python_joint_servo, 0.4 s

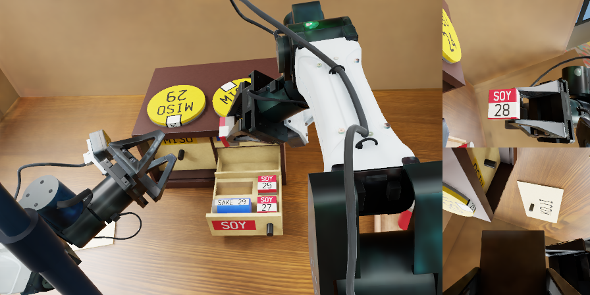R joints 10 92 91 -66 -46 96, 329 -66 277, 14 76 -64, -95 -9 -31, 37. L joints -34 62 14 58 4 -72, 279 43 272, 77 -61 18, -31 -12 94, 85. Camera -116 -201 700, 66 24 -71, 18 -97 -16
right.servo_j([0.180, 1.607, 1.590, -1.146, -0.799, 1.675])
right.gripper.move(0.037)
left.servo_j([-0.597, 1.088, 0.252, 1.009, 0.074, -1.256])
left.gripper.move(0.085)

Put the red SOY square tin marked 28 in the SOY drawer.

right.servo_j([0.215, 1.661, 1.637, -1.068, -0.910, 1.759])
right.gripper.move(0.000)
left.servo_j([-0.613, 1.176, 0.305, 1.048, 0.044, -1.256])
left.gripper.move(0.086)
